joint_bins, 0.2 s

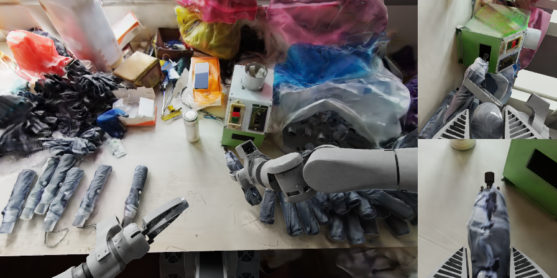R joints 53 -43 -143 -127 135 -19 -37, 478 -104 122, 35 15 -92, 47 -88 3, 48. L joints 119 22 -27 -131 -145 50 27, 338 100 212, 62 -76 -19, 32 2 95, 38. Camera 242 16 798, 48 -2 -88, -2 -100 1

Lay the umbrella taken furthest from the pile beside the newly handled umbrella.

132 126 125 124 100 121 144 7 128 128 128 128 128 128 128 0
